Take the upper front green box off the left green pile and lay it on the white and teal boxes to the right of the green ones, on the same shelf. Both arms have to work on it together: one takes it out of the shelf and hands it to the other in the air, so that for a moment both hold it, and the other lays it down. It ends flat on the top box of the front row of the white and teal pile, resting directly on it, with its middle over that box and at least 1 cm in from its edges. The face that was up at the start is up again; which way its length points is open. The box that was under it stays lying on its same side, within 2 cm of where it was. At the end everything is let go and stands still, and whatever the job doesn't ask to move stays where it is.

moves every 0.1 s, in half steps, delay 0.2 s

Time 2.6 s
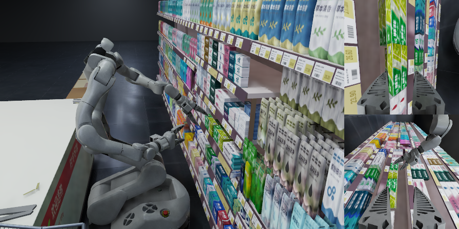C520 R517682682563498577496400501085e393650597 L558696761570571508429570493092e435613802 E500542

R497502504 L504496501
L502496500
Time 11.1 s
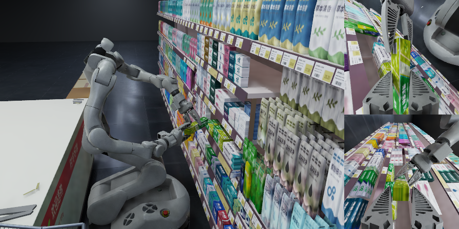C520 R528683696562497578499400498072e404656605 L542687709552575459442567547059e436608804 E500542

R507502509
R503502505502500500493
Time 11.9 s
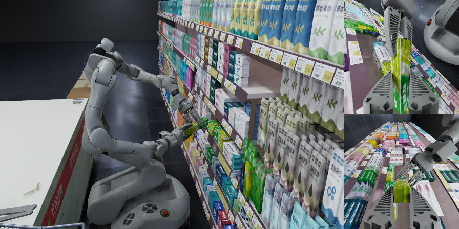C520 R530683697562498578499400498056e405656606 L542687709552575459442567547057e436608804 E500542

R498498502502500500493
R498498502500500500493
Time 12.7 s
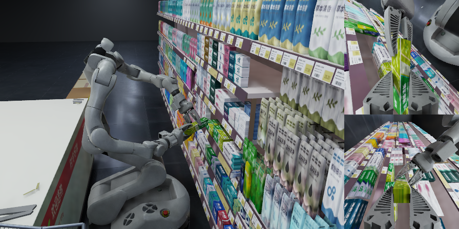C520 R529684697563497578499400498056e405656606 L542687709552575459441566547056e436607804 E500542

L500500500500500500512
hold
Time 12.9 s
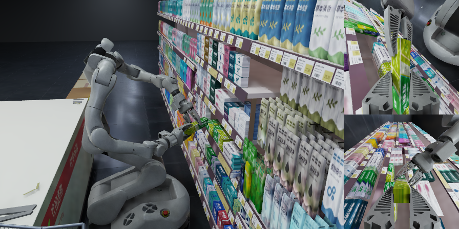C520 R529683698563497578499400497056e405656606 L542687709552575459441566547073e436607804 E500542

hold
hold
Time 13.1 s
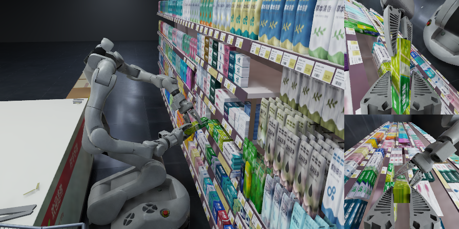C520 R529683698563497578499400497056e405656606 L542687709552575459441566547073e436607804 E500542

hold
L496492501500500500512
L491488505500500500513
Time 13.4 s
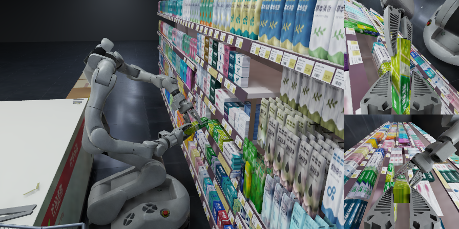C520 R529683698563497578499400497056e405656606 L542687709552575458441566547076e436607804 E500542

L481474515500500500507
L472466522
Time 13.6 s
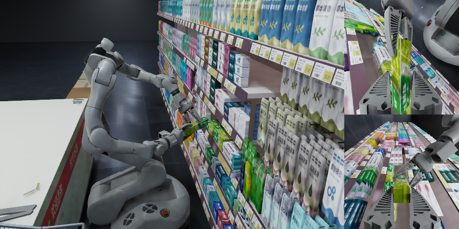C520 R529683698563497578499400497056e405656606 L542686709552575458442567547084e435606805 E500542

L463460529
L459456532
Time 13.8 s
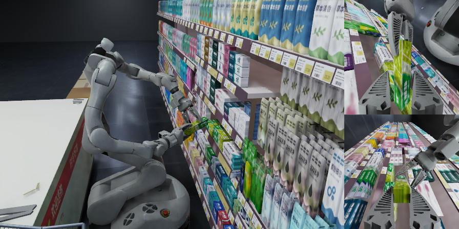C520 R529683698563497578499400497056e405656606 L539680712552574458442567546084e431603807 E500542

R503500480 L458458534
R504500458500504500490 L461462532
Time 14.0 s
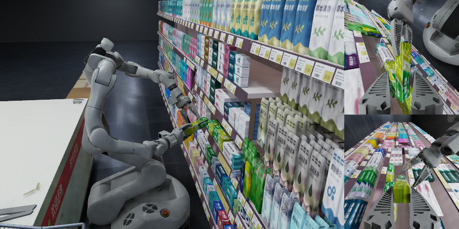C520 R529683698562497578499400497056e405656606 L536676714552574458442567546084e428599809 E500542

R512500425498510498490 L468470525
R514498409498512498490 L475476520
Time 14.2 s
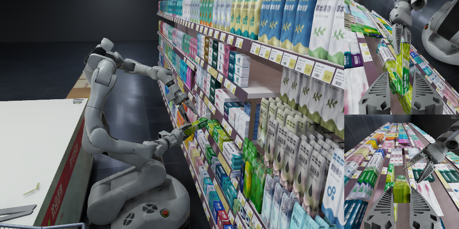C520 R529684693563497577499400497056e404655604 L532671718552575458441567546084e423593811 E500542

R520500394498514498490 L484490510e477494503
R524500384498516498490 L491500503e486510500
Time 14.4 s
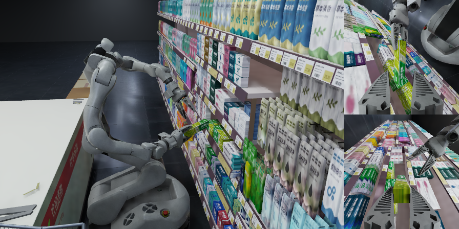C520 R530684686565497576499400497056e403654602 L530668719552575458441566546084e421591811 E500542

R527504381498516498490 L486516496
R531506381498516498490 L494508499
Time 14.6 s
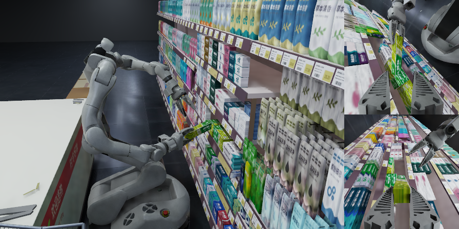C520 R532683675569497572498400497056e401653599 L530667719552575458441567546084e420591812 E500542

R538506382498516498490 L500502502
R542504387498516498490
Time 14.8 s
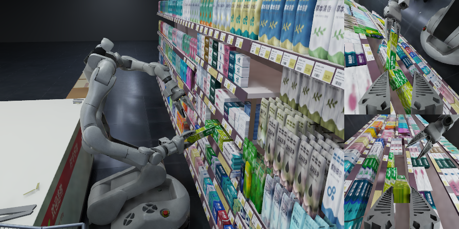C520 R535684664573497568497400498056e401651596 L529668719552575458441566546084e420591812 E500542

R555502393496518497490 Le492518499
R565502397497520495490 Le492522499
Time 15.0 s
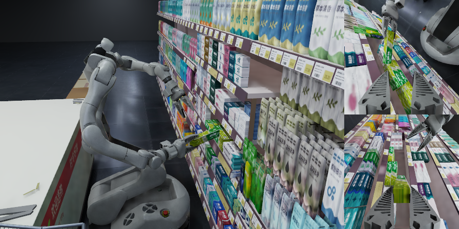C520 R538685653577497564497400498056e402651594 L529668719552575458441566546084e420592812 E500542

R586498412499522494490 L491514495
R605496425499522496490
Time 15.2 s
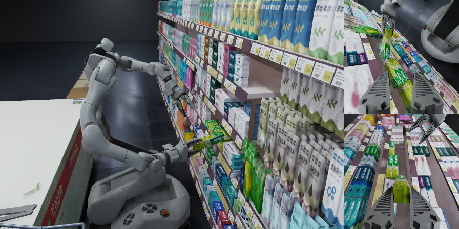C520 R543687644580497560497400499056e405651593 L529668719551575458441566547084e419593811 E500542

R605494462499512496490 L504494503
R596498495 L504494503
